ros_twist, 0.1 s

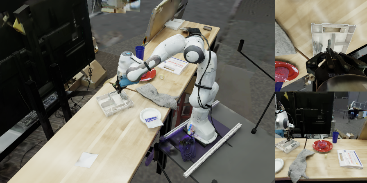R 499 328 107, 15 13 -98, 16 97 15, 11. Camera -609 1066 1231, 59 -49 -65, -64 -77 0

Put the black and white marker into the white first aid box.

twist: {linear: {x: -0.003, y: 0.022, z: -0.021}, angular: {x: 0.00, y: 0.00, z: 0.00}}
gripper: {position: 0.000}
